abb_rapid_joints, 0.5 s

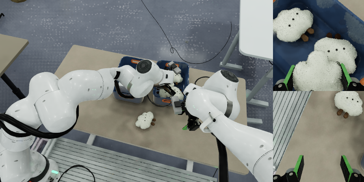R joints 31 -26 -13 -145 15 117 -101, 351 -228 150, -14 31 -94, 91 41 0, 75. L joints -50 30 9 -99 -9 160 5, 583 -128 67, 40 -34 -85, -63 -78 2, 83. Camera -109 -130 1016, 54 15 -83, 27 -96 0
T_ROB_R: MoveAbsJ [31.4,-25.6,-13.3,-145.1,15.4,116.7,-100.6], vmax, fine, tool0;
T_ROB_R: g_MoveTo 75.3;
T_ROB_L: MoveAbsJ [-50.4,30.1,9.0,-99.2,-9.3,160.3,4.7], vmax, fine, tool0;
T_ROB_L: g_MoveTo 83.1;

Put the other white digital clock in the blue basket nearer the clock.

T_ROB_R: MoveAbsJ [31.8,-25.0,-12.2,-145.0,15.2,117.6,-100.1], vmax, fine, tool0;
T_ROB_R: g_MoveTo 89.4;
T_ROB_L: MoveAbsJ [-47.8,17.7,9.2,-105.6,-8.8,152.2,10.2], vmax, fine, tool0;
T_ROB_L: g_MoveTo 89.4;
